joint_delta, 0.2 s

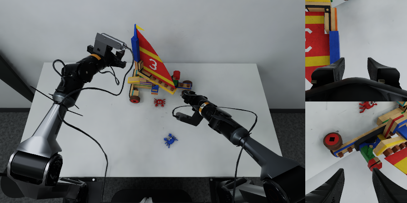R joints 23 83 -42 -51 2 -89, 369 -152 157, 74 27 -62, 10 86 50, 42. L joints -12 90 -84 -23 28 30, 474 145 315, 80 -34 -50, 44 90 9, 43. Camera -4 14 884, 42 -1 -91, 1 -100 1

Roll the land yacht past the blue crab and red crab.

R592490492487612502526 L529489554591429440501
